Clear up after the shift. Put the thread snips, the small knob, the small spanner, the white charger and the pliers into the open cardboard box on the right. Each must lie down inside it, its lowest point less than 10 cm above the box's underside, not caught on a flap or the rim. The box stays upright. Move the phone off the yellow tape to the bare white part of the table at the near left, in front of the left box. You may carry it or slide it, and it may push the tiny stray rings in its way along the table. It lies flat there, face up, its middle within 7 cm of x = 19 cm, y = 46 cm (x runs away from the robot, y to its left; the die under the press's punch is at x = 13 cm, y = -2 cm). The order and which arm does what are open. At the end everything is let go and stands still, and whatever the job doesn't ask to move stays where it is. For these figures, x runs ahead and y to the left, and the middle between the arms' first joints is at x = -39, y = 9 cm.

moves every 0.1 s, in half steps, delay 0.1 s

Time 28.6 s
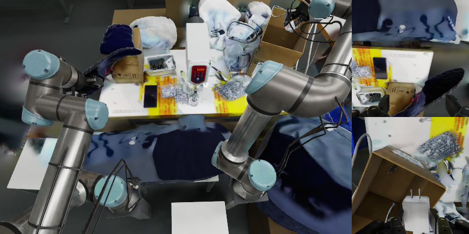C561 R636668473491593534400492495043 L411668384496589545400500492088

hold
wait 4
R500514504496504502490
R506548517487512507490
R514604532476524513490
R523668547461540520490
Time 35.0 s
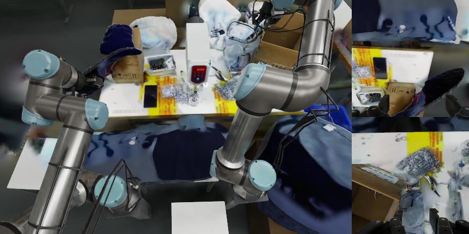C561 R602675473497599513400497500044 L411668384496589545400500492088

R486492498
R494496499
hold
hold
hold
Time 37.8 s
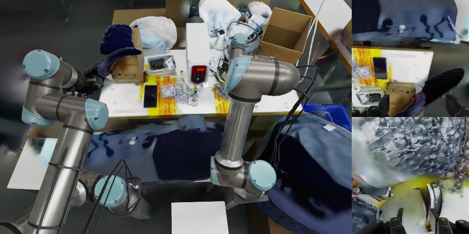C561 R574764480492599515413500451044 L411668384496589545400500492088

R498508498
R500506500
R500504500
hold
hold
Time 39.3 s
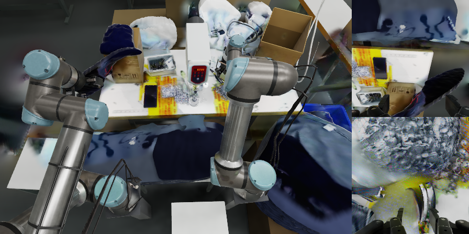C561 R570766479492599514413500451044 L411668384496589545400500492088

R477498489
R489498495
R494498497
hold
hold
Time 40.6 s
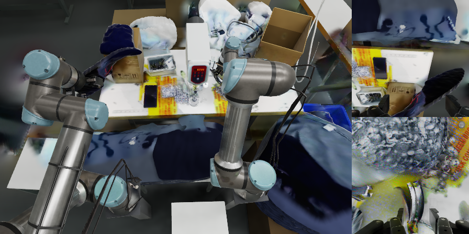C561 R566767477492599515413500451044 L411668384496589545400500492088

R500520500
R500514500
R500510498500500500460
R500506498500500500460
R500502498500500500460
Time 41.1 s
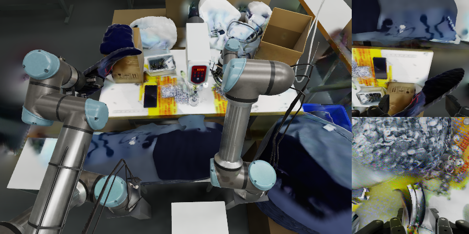C561 R566770477492599515413500451044 L411668384496589545400500492088

hold
R500498498500500500471
R500498498500500500471
R500492500500500500471
R500486500
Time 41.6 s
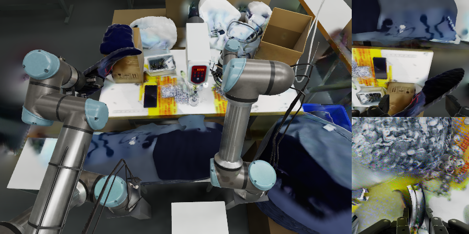C561 R566770477492599515413500451028 L411668384496589545400500492088

R500476500
R500466502
R504434500500504498490
R506406501498506498490
R512370499495518493490
R518342498493526489490
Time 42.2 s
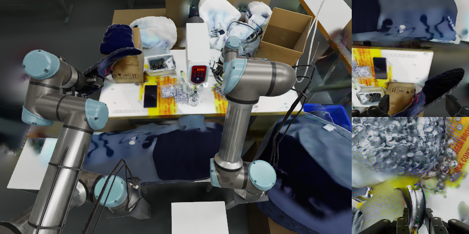C561 R567764477492599514412500452028 L411668384496589545400500492088

R523324497490538485490
R521358496491532487490
R523352497490538485490
R525346497490542483490
R527332495488548480490
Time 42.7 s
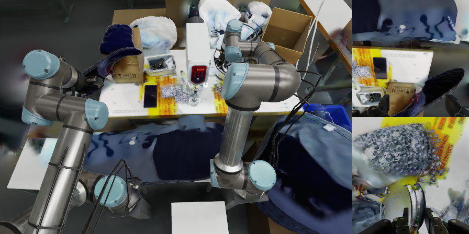C561 R570743476501600509406504467029 L411668384496589545400500492088

R535320496486550478490
R529356495490540483490
R535354496490540483490
R555358498492534485490
R576352501492532485490
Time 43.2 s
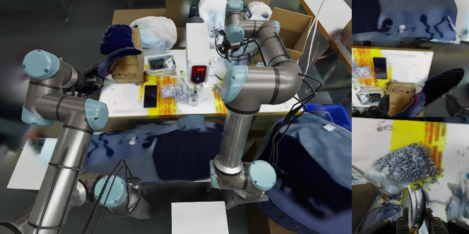C561 R575720476512599501401512489029 L411668384496589545400500492088

R604356504493526489490
R626366505495520491490
R602402504496514496490
R612408505498510496490
R620412506498508498490
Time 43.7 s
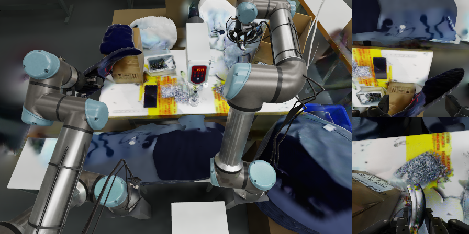C561 R589701476517598496401517501029 L411668384496589545400500492088

R634406508498506498490
R646398509498506498490
R614420505
R618418506500506498490
R622416506500506496490
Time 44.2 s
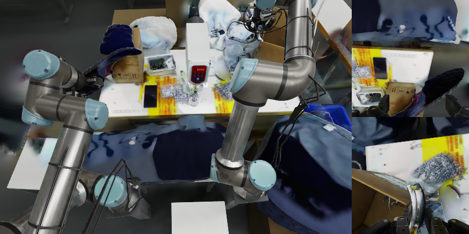C561 R608688478518598494402518504029 L411668384496589545400500492088

R632410508498506496490
R642404509498506496490
R628412507498506498490
R612422505
R578446501
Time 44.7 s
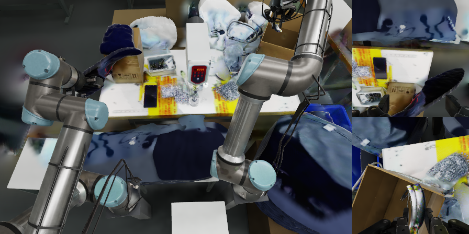C561 R627675479519598493402520507029 L411668384496589545400500492088

R548464500
R527480497
R512488497
R506492499
R502494498
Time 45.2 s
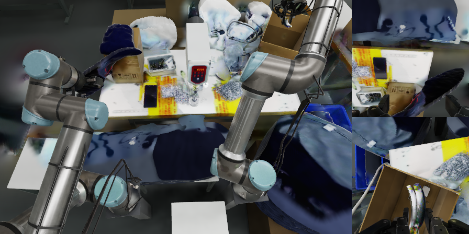C561 R635670480519598493402520508029 L411668384496589545400500492088

R502494498
R500496500
hold
hold
hold
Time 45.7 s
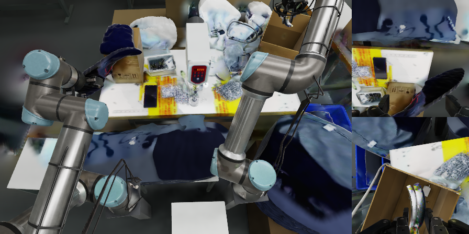C561 R635670479519598493402520508029 L411668384496589545400500492088

hold
R513550512496504502490
R545676529485512508490
R580838536470524515490
R575816529472522513490
R558750517478518512490
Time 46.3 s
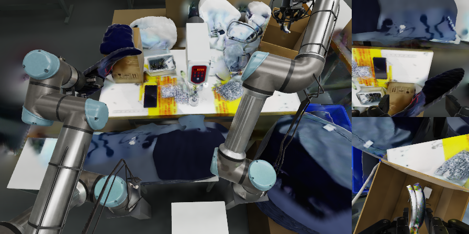C561 R640687483516598487402518511029 L411668384496589545400500492088

R559820491472524513490
R544746485478518512490
R547820461472524515490
R533746464478518512490
R525730457479516510490
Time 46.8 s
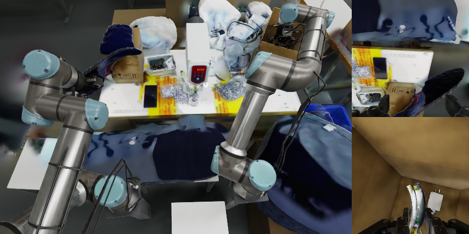C561 R649731482508596472403514520029 L411668384496589545400500492088

R516658466485512506490
R509602475491508505490
R504558484496504502490
R501530492
R500516496
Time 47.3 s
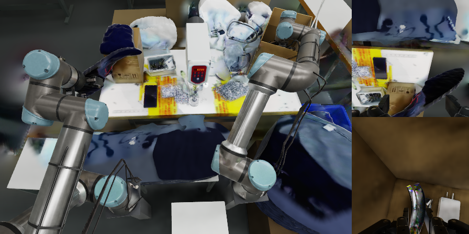C561 R651754478503594465404512524029 L411668384496589545400500492088

R500508498
R500504498
hold
hold
hold
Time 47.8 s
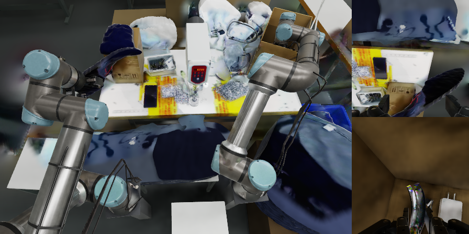C561 R651755478503594465404512524029 L411668384496589545400500492088

hold
hold
hold
hold
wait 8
R500502500500500502514
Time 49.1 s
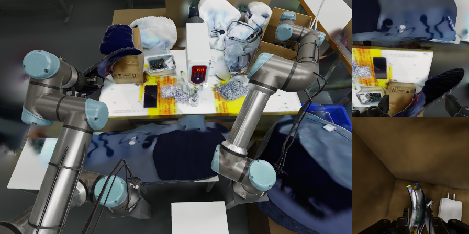C561 R651755478503594465404512524029 L411668384496589545400500492088

R500502498500500502514
R500502498500500502514
R500502498500500500514
R500476502498490498509
R502448504499480494500
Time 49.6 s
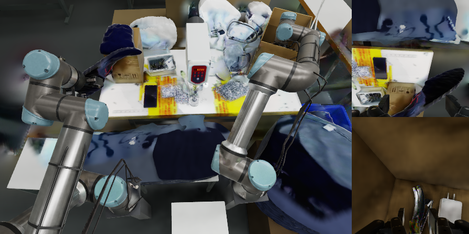C561 R651755477502594465404511524043 L411668384496589545400500492088

R499404510499466490491
R498366514502454486491
R494340517502444484491
R490324519502438484490
R490360515502452486500
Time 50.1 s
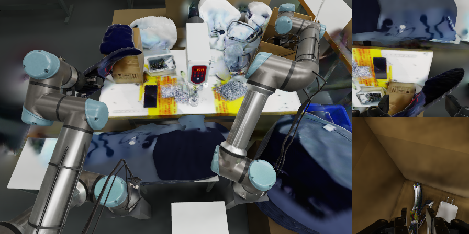C561 R651741479513593467402516506034 L411668384496589545400500492088

R484354516500450486500
R480348518500450486500
R467332520500444484500
R457318521502440484500
R464358516501454488500
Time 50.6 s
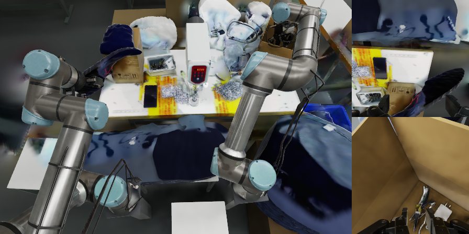C561 R649718482529592473405523479033 L411668384496589545400500492088

R445362504502452486500
R427366491502450486500
R401370472502446484500
R378374457500442484500
R400406462499454488500
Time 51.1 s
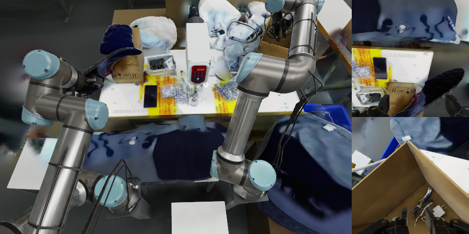C561 R639696482541590483416530455033 L411668384496589545400500492088

R391410455499454488500
R383412450502452486500
R371406446502448486500
R364402442502446484500
R377412447502452486500
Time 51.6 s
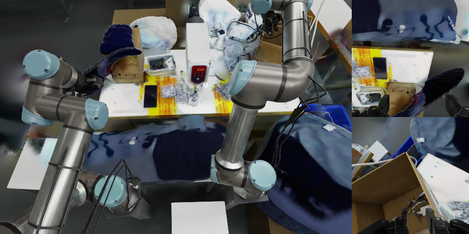C561 R622681475550586496433536435033 L411668384496589545400500492088

R393424453501458488500
R425446467501470492500
R452466478501482494500
R473482487500490496500
R487492494
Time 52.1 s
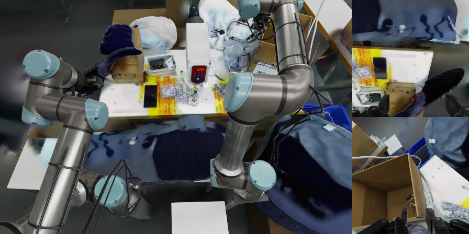C561 R607671469554584506449539424033 L411668384496589545400500492088

R494496497
R496498500
hold
hold
hold
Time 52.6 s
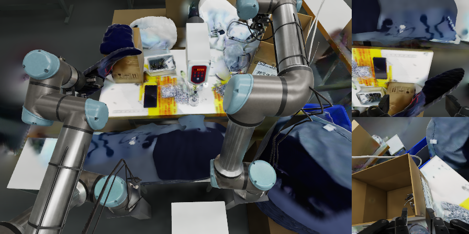C561 R606670468555583507450540423033 L411668384496589545400500492088

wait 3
R502508502498498502500
R499528512496492504500
R497560526489484505500
R493600541483474506500
R489642555479462510500
R485678563475452511500
R480710566470442513500
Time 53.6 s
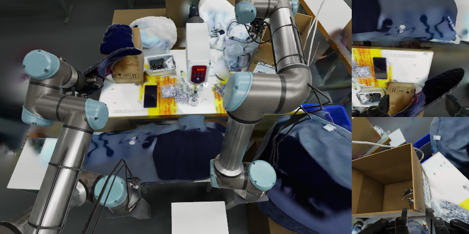C561 R605680473552585508457534416033 L411668384496589545400500492088

R476736566468434514500
R473754559466428514500
R479700542475442511500
R478706534475440511500
R475710525475438511500
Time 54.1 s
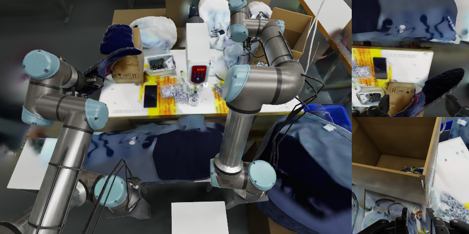C561 R602713482543590510486518403033 L411668384496589545400500492088

R472724517475432511500
R467732508475428511500
R466724498477428511500
R467706490481434510500
R472678485483442510500
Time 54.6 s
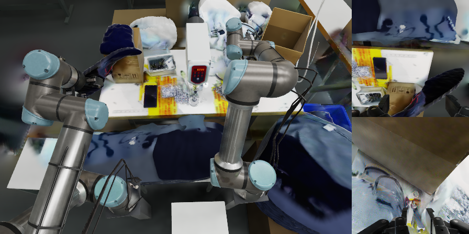C561 R597745485534593512519505402033 L411668384496589545400500492088

R476644483487452509500
R482606486491464505500
R489568489494476503500
R493540493496486502500
R496522496498492502500
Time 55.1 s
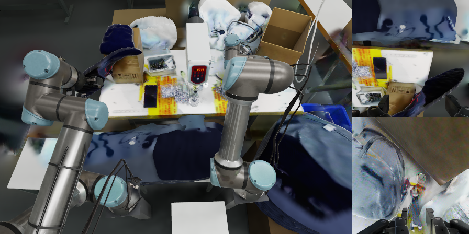C561 R594765483528595513542500409033 L411668384496589545400500492088

R498512498
R500508498
R500506498
R500504498
hold
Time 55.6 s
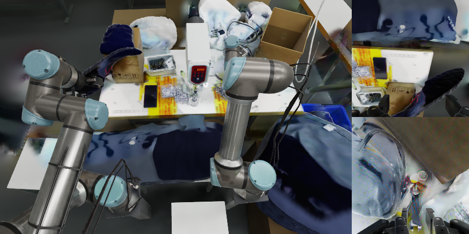C561 R594767482527595513544500410033 L411668384496589545400500492088

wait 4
R500506502
R500514502
R500516502
R500516502
R500514500
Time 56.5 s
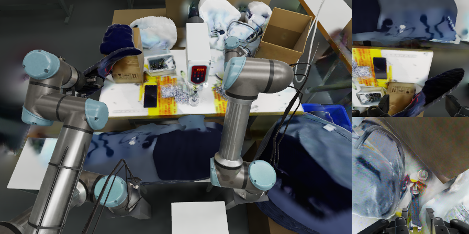C561 R594769482527595513544500410033 L411668384496589545400500492088

R500512500
R500510500
R500508500
R500504500
hold
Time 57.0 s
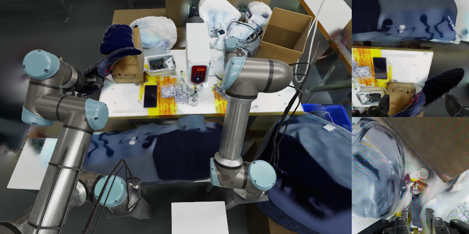C561 R594770482527595513544500410033 L411668384496589545400500492088

R500500500500502500468
R502500500500502500468
R502500500500502500468
hold
R502500500500500500479
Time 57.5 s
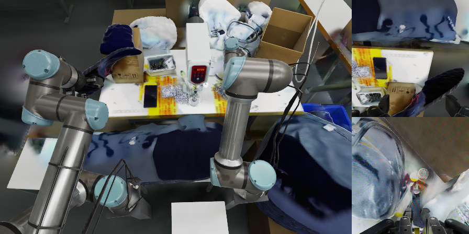C561 R594771482527595513543500410021 L411668384496589545400500492088

R502500500500500500479
R500494500500500500479
R500488500
R498478500
R498468500
R496436498
R495410491500502500490
R495378475500506504490
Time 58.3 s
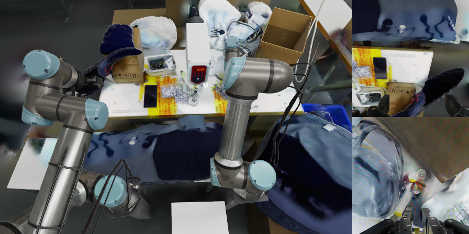C561 R594767482527595512543500410021 L411668384496589545400500492088

R495354459497508508490
R499340443494512513490
R502334432494514515490
R503370444494512513490
R503368440494514513490
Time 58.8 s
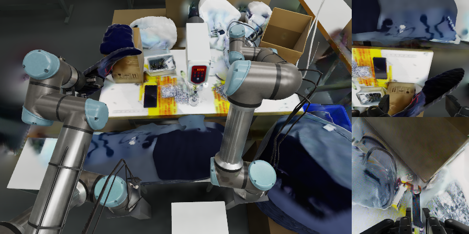C561 R593747475523597509539499408021 L411668384496589545400500492088

R504366436494514515490
R504352430494516517490
R505342424494518517490
R507334420492518519490
R505370438494514513490
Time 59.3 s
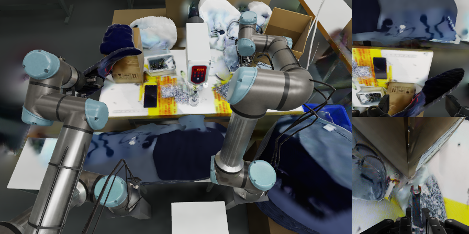C561 R594727465516599504531499405021 L411668384496589545400500492088

R509368439494514513490
R528368451494514513490
R547356457494514515490
R577358479494514513490
R603362496497512512490
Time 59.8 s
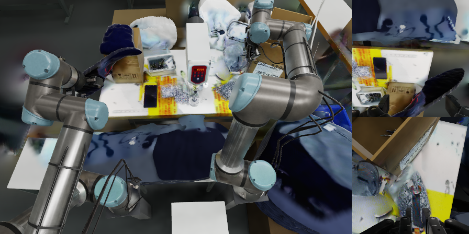C561 R597707457508600499524497403021 L411668384496589545400500492088

R621374514497510510490
R636384528497508510490
R643390535497508508490
R609418529497506506490
R611420529497504506490
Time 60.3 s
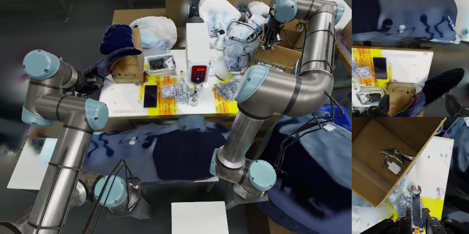C561 R615688459503600496518496402021 L411668384496589545400500492088

R611422529497504506490
R619416534497504506490
R611422531499504506490
R597432528499504506490
R568452518
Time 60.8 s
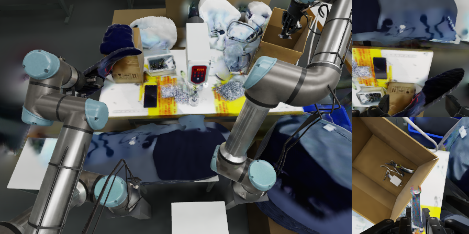C561 R632676464500600495516495401021 L411668384496589545400500492088

R543470511
R523482507
R512490503
R504494502
hold
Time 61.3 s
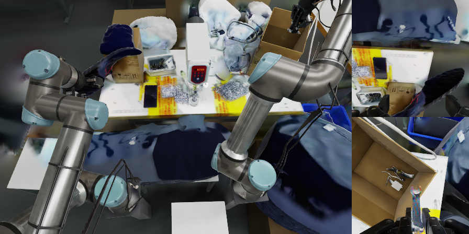C561 R640671466498600495515495401021 L411668384496589545400500492088

R496502500
R496502500
R496504500
R496502498
R496500498
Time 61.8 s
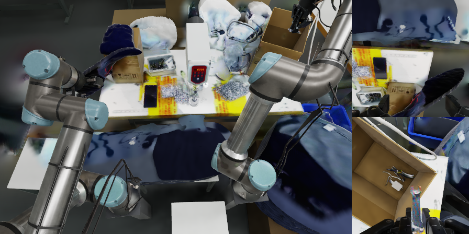C561 R640671466498600495515495401021 L411668384496589545400500492088

hold
hold
hold
hold
hold
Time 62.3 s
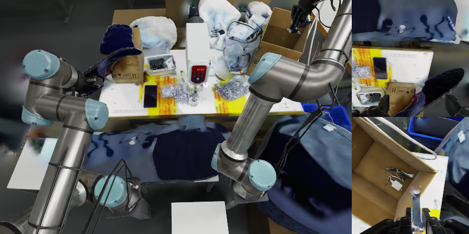C561 R639671465498600495515495401021 L411668384496589545400500492088

R504534517496502502490
R512626554489504505490
R515756594479506510490
R514740588481504510490
R508694565485504508490
R500768570478504512490
R496712552483504508490
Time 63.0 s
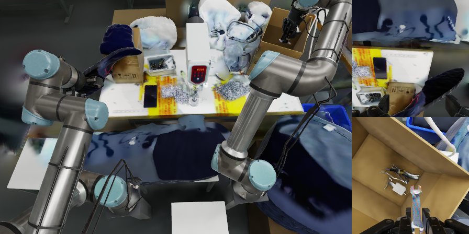C561 R641698476494599487513488402021 L411668384496589545400500492088

R485808557477504511490
R485746541481504508490
R474788531477504509490
R478716518483504508490
R477694509485504506490
